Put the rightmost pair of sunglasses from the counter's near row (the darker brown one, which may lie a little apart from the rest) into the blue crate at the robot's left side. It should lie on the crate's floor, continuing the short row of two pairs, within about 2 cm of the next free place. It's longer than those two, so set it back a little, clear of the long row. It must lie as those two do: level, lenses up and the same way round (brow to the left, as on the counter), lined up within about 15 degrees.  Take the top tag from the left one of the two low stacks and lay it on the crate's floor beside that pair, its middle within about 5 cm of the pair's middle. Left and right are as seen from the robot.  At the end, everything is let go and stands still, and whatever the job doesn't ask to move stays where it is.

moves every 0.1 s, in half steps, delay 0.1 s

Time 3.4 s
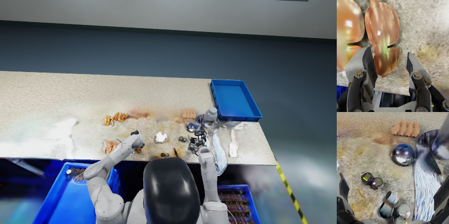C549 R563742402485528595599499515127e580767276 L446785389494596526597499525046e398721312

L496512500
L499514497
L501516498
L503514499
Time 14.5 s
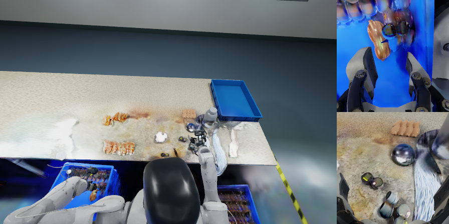C549 R563742402485528595599499515127e580767276 L378784313505597524597501475045e377661249

L570488539500516500500e492508518
L549492528503512499500e496504515
L549496523501512498500
L559496530500514500500
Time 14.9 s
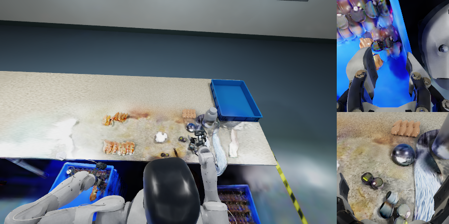C549 R563742402485528595599499515127e580767276 L388782318507597523594501466045e375663252

L573494538501516498500
L549494528501512498500
L549494528503512499500
L560494532500514500500
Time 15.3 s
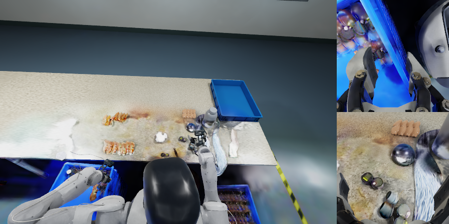C549 R563742402485528595599499515127e580767276 L399782324509597522591501458045e373668255

L576492537501516498500
L550492530503510499500
L549492528503510499500
L558494532500514500500
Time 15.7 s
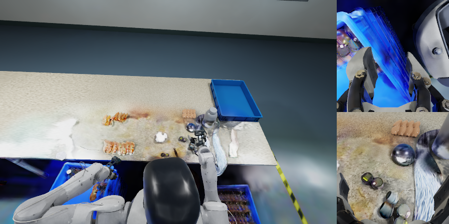C549 R563742402485528595599499515127e580767276 L409781329510597520587501451045e371676260

L573492538501518498500
L551492528503510499500
L546492529503510499500
L558492532500514500500
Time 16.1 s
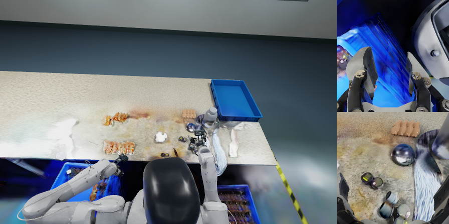C549 R563742402485528595599499515127e580767276 L420780334512598519582501443045e369686266

L570492539501516498500
L548492529503510497500
L546492529503510499500
L556494533500512500500
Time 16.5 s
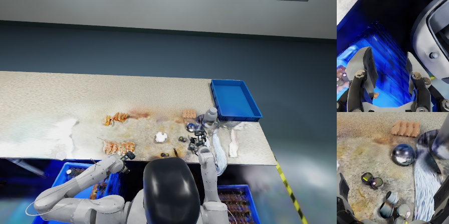C549 R563742402485528595599499515127e580767276 L430780340513598517576502435045e371697274

L573490538501514498500
L547492527501510498500
L547492527501510498500
L555494530500512500500
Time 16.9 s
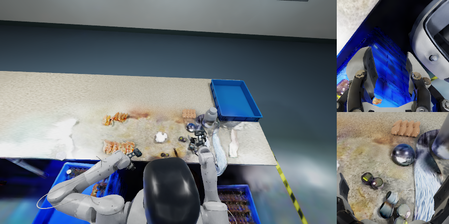C549 R563742402485528595599499515127e580767276 L441779345514598516571501429045e374707284

L572492535501516498500
L546494524500510500500
L545494526500510500500
L556496531500514500500
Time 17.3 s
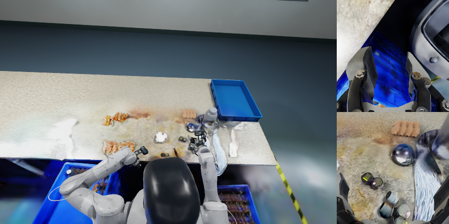C549 R563742402485528595599499515127e580767276 L451778351516598514564501423045e381714294

L570494535501516498500
L544494523500510500500e525488548
L544496523500510500500e527480549
L551498533501512503500
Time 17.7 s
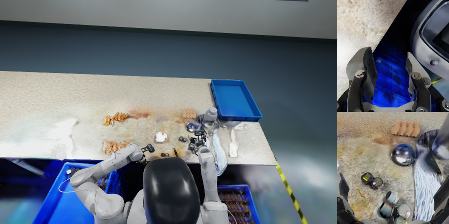C549 R563742402485528595599499515127e580767276 L462778356517598513557500418045e388716304

L568500534500516500500
L544498523500510500500
L544500523500510500500e532478542
L555504530500512500500e543472551
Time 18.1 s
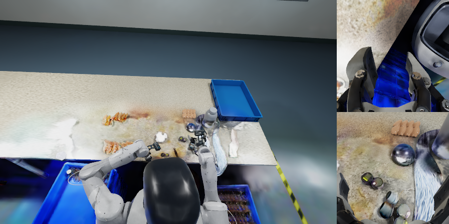C549 R563742402485528595599499515127e580767276 L473778361519598510550499413045e396716313

L563504536501516503500
L543504523501510503500
L541504520500508500500
L546506524500510500500e544480534
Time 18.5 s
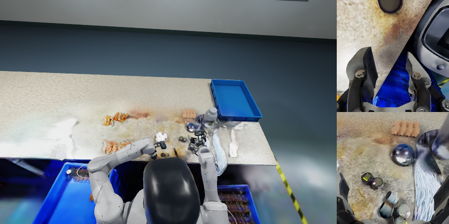C549 R563742402485528595599499515127e580767276 L483780366519598509542500409045e405713320

L549506523500510500500e546472535
L534504521501510503500
L524504515499506502500
L521502511500504500500
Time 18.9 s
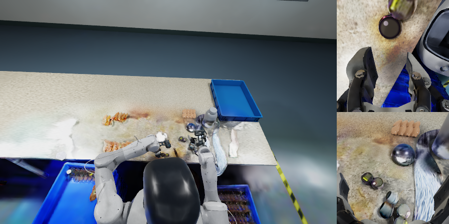C549 R563742402485528595599499515127e580767276 L491781370519598507536500407045e412710325

L519502511500504500500e520480515
L518502508e518476514
L511500509501504503500
L512500507
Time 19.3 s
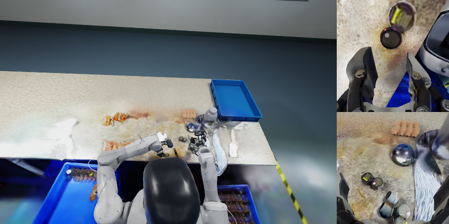C549 R563742402485528595599499515127e580767276 L494782372519598507534500406045e416708327

L513500506500504500500
L513500506
L513500506e512484507
L509498504e508480508
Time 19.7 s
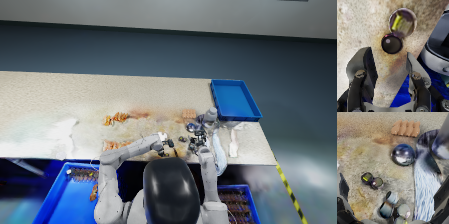C549 R563742402485528595599499515127e580767276 L496782372520598506532499405045e418707328

L501498503
L502498501
hold
L504496502
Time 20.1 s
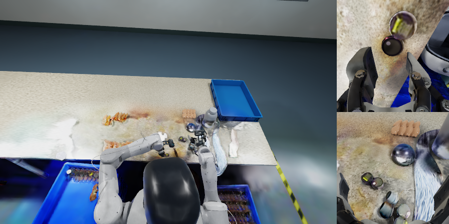C549 R563742402485528595599499515127e580767276 L497782373519598506532500405045e419706329

L502496501
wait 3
L503508499
L503516499
L503520499
L501516498
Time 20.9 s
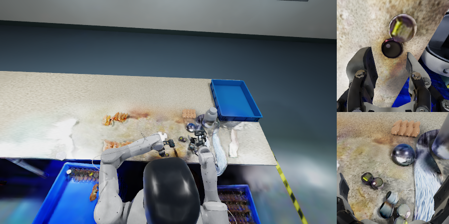C549 R563742402485528595599499515127e580767276 L497784373519598506532500405045e419706329

L501514498
L501514498
L501516498
L501514498
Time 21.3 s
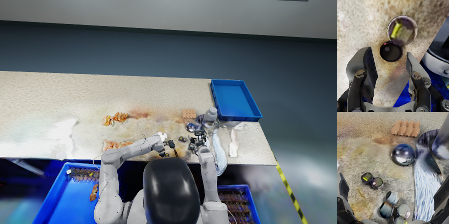C549 R563742402485528595599499515127e580767276 L498786373519598506532500405045e420707329

L500510500500502500495e501494503
L500506500500502500495e501492503
L497502501502500501495
L500500500500500500495
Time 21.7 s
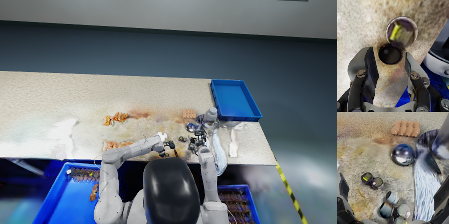C549 R563742402485528595599499515127e580767276 L498787373519598507532500405040e420707329

L500500500500500500495
L497500501500500500495
L499500502500500500495
L500500500500500500495
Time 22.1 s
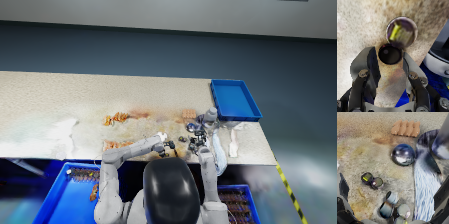C549 R563742402485528595599499515127e580767276 L498787372519598506531500405033e420707329

L500500500500500500495
L500500500500500500495
L500500500500500500495
L500500500500500500495
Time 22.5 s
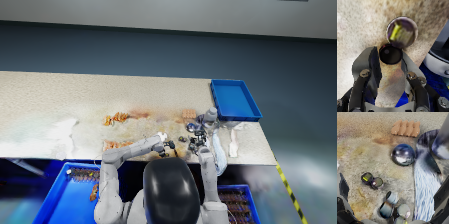C549 R563742402485528595599499515127e580767276 L498787373519598506531500405030e420707329

L500500500500500500495
L500500500500500500508
hold
hold
